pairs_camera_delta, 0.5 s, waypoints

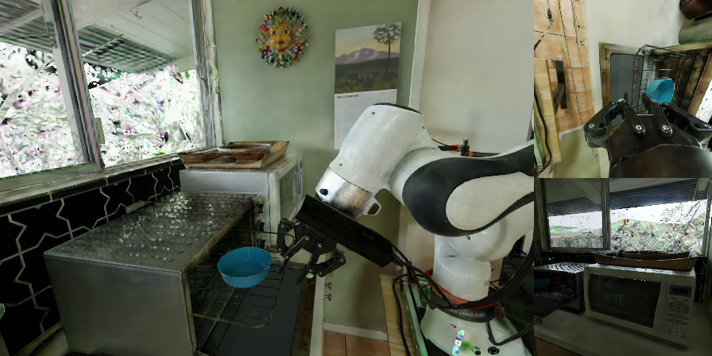R 47 186 465, -43 85 30, -87 -48 10, 37. Camera 477, -4 -97 -23

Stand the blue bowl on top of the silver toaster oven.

position x=-38 y=-41 z=+29 rotation rx=-2.4 ry=+3.6 rz=-11.9 grip=+10
